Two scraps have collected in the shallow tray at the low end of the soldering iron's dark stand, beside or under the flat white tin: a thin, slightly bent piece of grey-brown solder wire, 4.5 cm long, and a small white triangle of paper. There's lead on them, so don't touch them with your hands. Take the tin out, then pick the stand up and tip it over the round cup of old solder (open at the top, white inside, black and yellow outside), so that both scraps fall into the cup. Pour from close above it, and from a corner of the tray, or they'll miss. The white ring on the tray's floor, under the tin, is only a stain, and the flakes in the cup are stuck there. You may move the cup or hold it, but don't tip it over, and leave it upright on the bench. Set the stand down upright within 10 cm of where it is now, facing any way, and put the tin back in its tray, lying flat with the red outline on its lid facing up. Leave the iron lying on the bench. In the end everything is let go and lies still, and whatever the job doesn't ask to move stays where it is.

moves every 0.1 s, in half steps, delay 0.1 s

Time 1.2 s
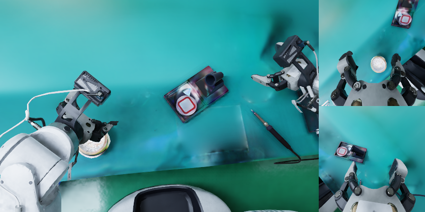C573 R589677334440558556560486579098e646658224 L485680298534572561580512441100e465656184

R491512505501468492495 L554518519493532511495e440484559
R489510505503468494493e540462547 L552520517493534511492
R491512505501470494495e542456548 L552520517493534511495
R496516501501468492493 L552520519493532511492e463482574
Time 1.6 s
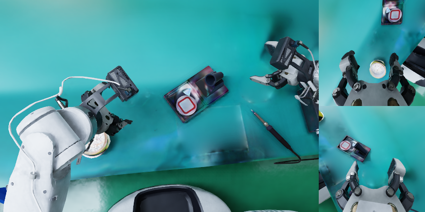C573 R586679334431560541539483591090e651652233 L497684301541578547563513423091e456654197

R492512503501468494495 L552520519493532511495e460474580
R491512505501468494493e548424564 L550522518492532513493
R493512505501468492495e555396575 L552520519492532513500
R501518504501468488495 L554518519493532511500e496478584
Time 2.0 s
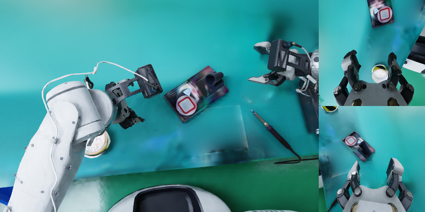C573 R583682333425562523515481597082e657641244 L507689304544584532542513410082e452651212

R499514506503468488500 L554518519493532511500e493470586
R497512506503468490500 L548520520492532513500
R497512506501468490500 L550520518493532511500
R499512506501468490500 L552520519493530511500e522470579
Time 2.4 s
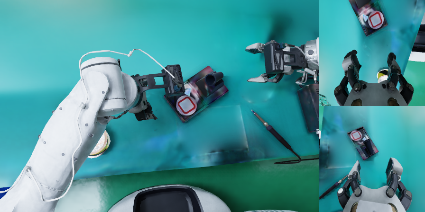C573 R581685333425565506490480598079e660623259 L519693307543589517519509402081e454647228

R495510507503466490500 L552522519493530511500e522462581
R495512507503466490500 L548522518495530511500
R491510507503468492500 L551522514495526511500
R495506507503482494500 L531514510497514506500
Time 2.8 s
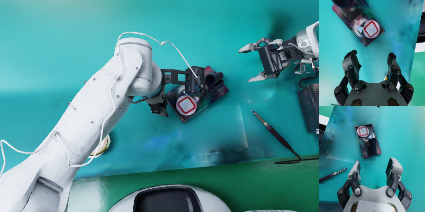C573 R580688332429569488465480592079e651613272 L529698310538592503497505400081e460642243

R495506505500486496500 L525512509498508504500e510472535
R494510501500480496500e451478534 L525518507497508506500e515470538
R489510505502480496500e445476533 L529516508497510506500
R499506506503488494500 L515508506500506502500
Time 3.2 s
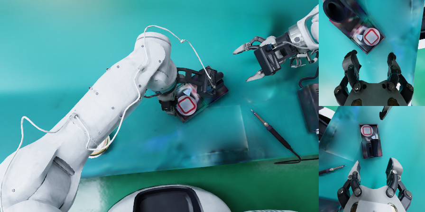C573 R578689333432571479453480586079e642611278 L536701311536593498489502401081e465637250

R500508504500492496500 L512508503
R494508501500492498500 L512512501500502502500e500476520
R490510503500492498500 L516512498e499470526
R492510501500494498500 L503508504
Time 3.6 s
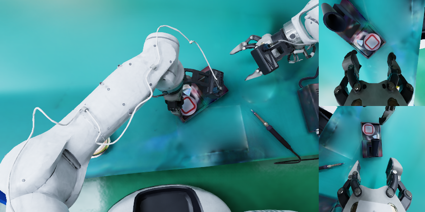C573 R577691333436572475447481582079e636609281 L540703311536593497487502401081e467635253

R494510499500494498500e474492511 L504508502
R496508500e474492511 L510506501
R500508502500494496500 L510506501e501474520
R498506502502494498500 L510508501500502500500e499468522
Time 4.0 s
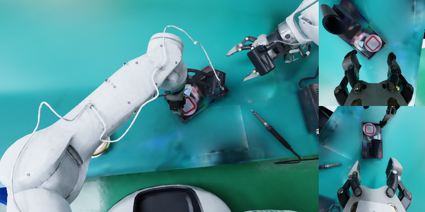C573 R576692333437573472443481580079e631609283 L542704312535594497487502401081e468633255

R496504501 L497506506
R498504500 L498502502
hold
hold
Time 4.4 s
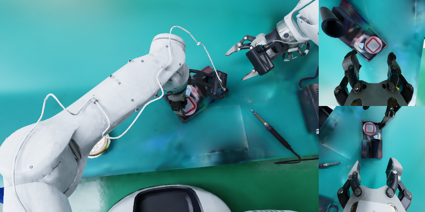C573 R575693334438573472442481579079e629610283 L542705312534594497486502401081e468629258

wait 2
L512516498
L525530497
L521524493
L513522494498500500495e513488512
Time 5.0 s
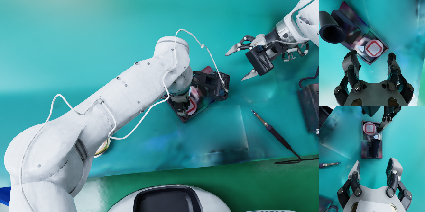C573 R575693334438573472442481579079e629610283 L545708312534594498486503401081e471630258

L512526498498500500495e514484516
L504518500
L502516500
L502518502
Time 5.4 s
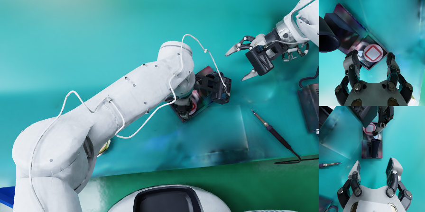C573 R575693334438573472442481579079e629610283 L547712311535594497485502401076e473628260

L502514498e507488509
L502514496e505484511
L498512504
L498510502
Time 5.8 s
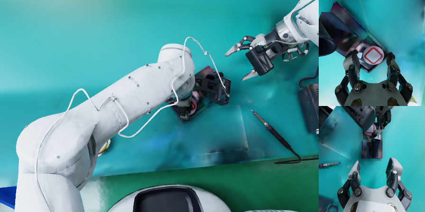C573 R575693334438573472442481579079e629610283 L548714311535594497486502401076e474627261

L500504504500500500493
L501502508500500500493
L503502510e512480514
L501500508e508476515
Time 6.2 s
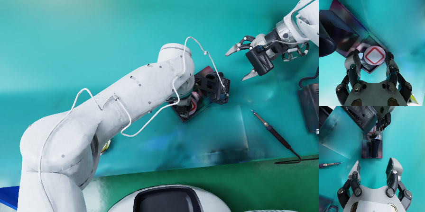C573 R575693334438573472442481579079e629610283 L548715312535594496486501401070e475627262

L495502507
L498504504
L500502500500500500481
L500502500500500500481
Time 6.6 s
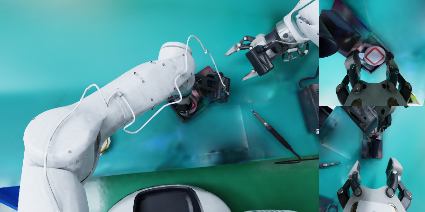C573 R575693334438573472442481579079e629610283 L548715313535594497486502401066e476624263

L500502500500500500488
L500502500500500500491
L500500500500500500492
L500500500500500500492
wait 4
L494480499
L490460501
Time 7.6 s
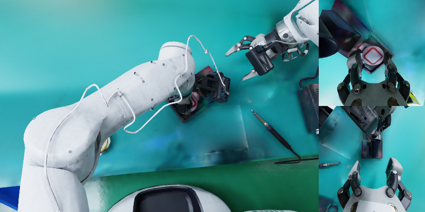C573 R575693334438573472442481579079e629610283 L548715313534594496486502401060e475624263

L473452505
L457454505
L447462503
L451464502502498500490e454464498
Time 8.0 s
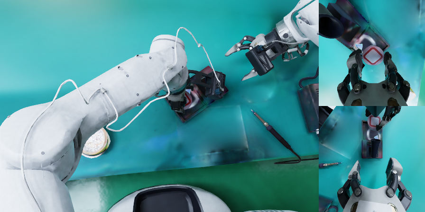C573 R575693334438573472442481579079e629610283 L541707313534594496486501401060e468620263

R491514493e490498503 L453466502500494500490e454462496
R479528487e486504502 L449470504500494500490
R472538480 L447474503502490500490
R464540479 L448476500502488500490
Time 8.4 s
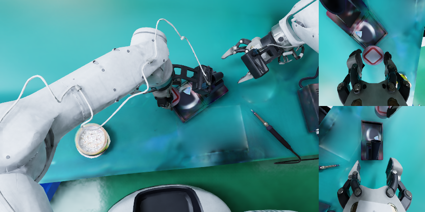C573 R573697332438573472442481579079e627610283 L531701313535594498490501400059e458614261

R463542477 L450474500500486500490
R464540479 L447474501500482500490
R470534482 L447476503502482500490
R475528487 L448478500502484500490
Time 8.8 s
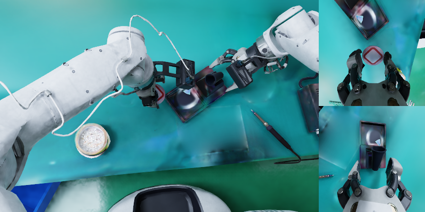C573 R566705328438573472441481579079e624615283 L520697313534594502502501400059e449611257

R481520492 L452480498500484500490
R487512494 L458484499500486500490
R490508499 L468486500502490500490
R494504499 L484490500
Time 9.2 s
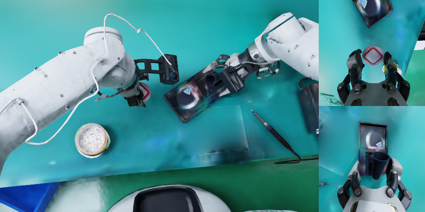C573 R563709326438573472441481579079e622617283 L510695312533594506513502401059e442609252

R494504499 L488492500500496498490
R494502499e490494503 L486492500500494498490
R494502499e489492505 L484492502500494500490
L488494499500496500490
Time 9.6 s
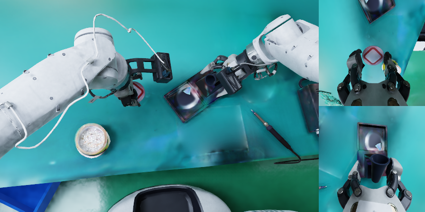C573 R561710326437573472442481579079e621618283 L506694312533594507517502401059e439608250

R500502502 L490494501
L490494501500496498490
R498500500 L490494501
R498502498 L490494501500496500490
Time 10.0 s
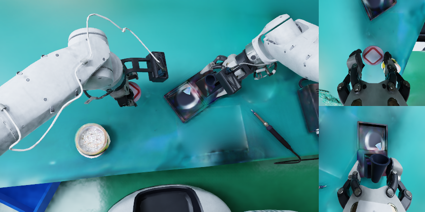C573 R561710326438573472441481579079e620617283 L504693312533594508519501402059e438607248

L496494500
R498500500500502500460 L500496500
R500500500500502500460 L502496502
R500498500498500500460 L500496502
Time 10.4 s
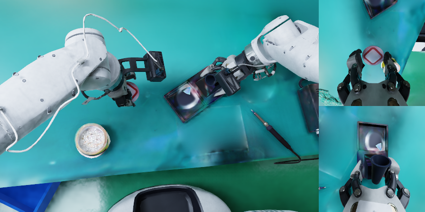C573 R561711326438573472442481579061e620617283 L503693312533594508520501402059e437607248

R500500500498500500460 L500496502
R498500502500500500460 L502496502
R500500500500500500460
hold
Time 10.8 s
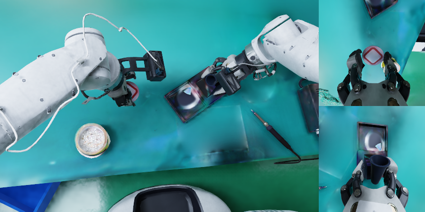C573 R561710326438573472442481579056e621617283 L503693312533594508520501402059e437607247

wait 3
R493478493500504498490 L480496500500498500490
R488458486500506496490 L460494499
R477446473497510496490 L450494498502494500490
R469446470497514494490 L450494498502490500490
R469452460497518492490 L452494496500488498490
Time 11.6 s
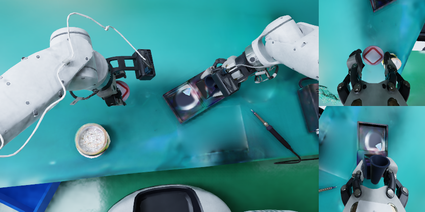C573 R559705322441577475447485583056e629609283 L495691312532594510523502403059e434605244

R469456458495520489490 L452494496500486498490
R467460454494520487490e518446500 L452496496500486500490
R465462455494522485490e504444502 L452498494498486500490
R469466458494522483490 L452498494498486500490
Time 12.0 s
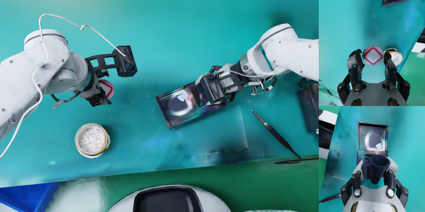C573 R553698314445581482461494592056e636601282 L485690311532594513533502406059e429604238

R465468455492522485490 L450498494500486500490
R463468457492522485490 L451498492500486500490
R461468459492522485490 L453498490500486500490
R459470461490522487490 L455500490500486500490
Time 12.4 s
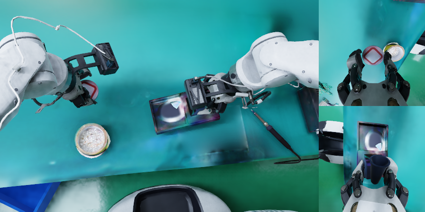C573 R546693305453587486479504598056e634593283 L475689310530594516542502409059e426602233

R456470462490522487490 L453500490500486498490e488504468
R454470464490522487490 L453500490500486498490e488504468
R452470464489522489490 L451500490498486500490
R450472468487522488490e467502508 L451500490498486500490
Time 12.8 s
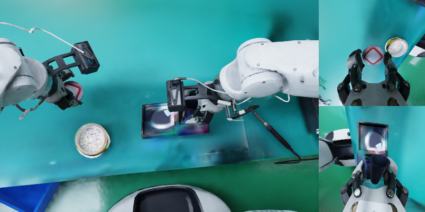C573 R538688297460591486498514599056e628589285 L466688309529594519551502414059e423602227

R450472468485522488490e463506507 L449500492500484502490
R445474469485524490490 L449502490500484500490
R447476471485522490490 L451502488500488500490
R447476475483524492490 L449502488500490500490
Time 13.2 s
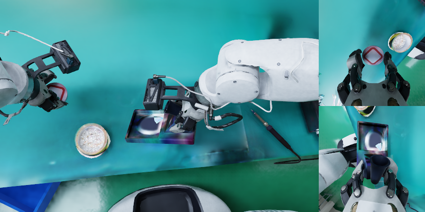C573 R529683291467593483518524595056e619590286 L456688307526594522560502420059e421600222

R446476477481526492490 L451502488500490500490
R444476477481526492490 L449502488498494500490
R442476477481526492490 L449502488
R442478479479526493490e458528501 L449502490
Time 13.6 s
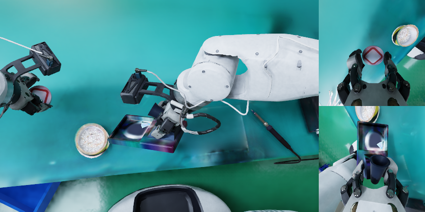C573 R519679286470592476539535585056e610591287 L446688305526594523563501422059e420599218

R444480483476526495490e462534499 L449502488
R463486489486516498490 L469502492
R467488492488514499490 L486504496
R465486492484518498490
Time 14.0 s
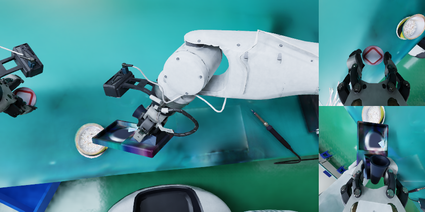C573 R510676282469590469553543573056e603595287 L439688303525594523564502423059e420598216

R463486489484516498490
R471490490488514499490
R475492493490510501490
R478492495492508501490
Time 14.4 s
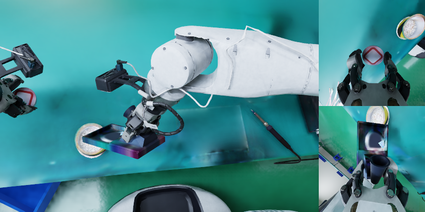C573 R505675281468587463561549562056e599598286 L438688303525594523564502423059e420598216

R482492496494506501490
R486494496496506501490
R486494496496506501490
R486494496494504501490
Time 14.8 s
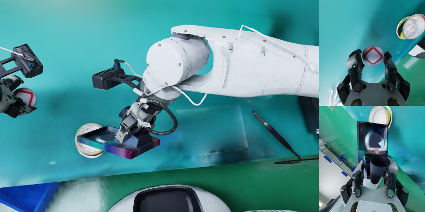C573 R502674280466586462564551557056e598599286 L438688303526594523564501423059e420598216

R484494496494504501490
R488494497
R494496497
R496496500
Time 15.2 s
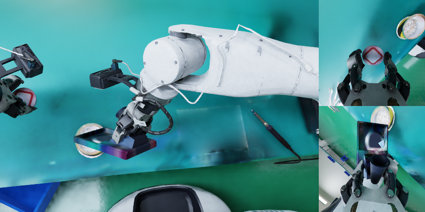C573 R500673279465585460566553554056e596600286 L438688303526594523564501423059e420598216

R496496501
R496496501
R498496500
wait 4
R483496494495516493490
R466494486489530489490
